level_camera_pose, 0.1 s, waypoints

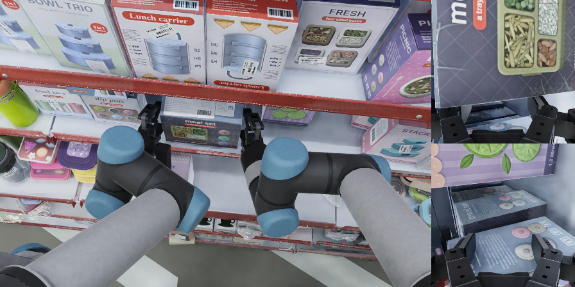R 88 850 397, -16 40 90, -5 91 -41, 60. L -121 854 416, 27 42 87, -4 90 -43, 60. Camera 1291, 2 93 38, 100 -2 0
R522713349484540590495591459060 L470714354527542587496590457060

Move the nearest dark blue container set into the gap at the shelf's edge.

R516716350483540590495591459060 L467717355527542587496590458060
